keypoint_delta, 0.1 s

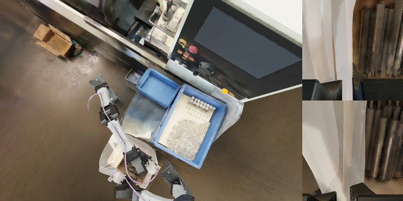R -138 1237 -324, -37 90 21, 52 1 85, 4. L -47 1243 -197, 38 89 -24, -52 0 -85, 3. Camera 1299, 0 99 14, 100 0 0

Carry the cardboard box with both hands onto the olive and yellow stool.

R500501500504500508499499500 L499504502499504510494503502
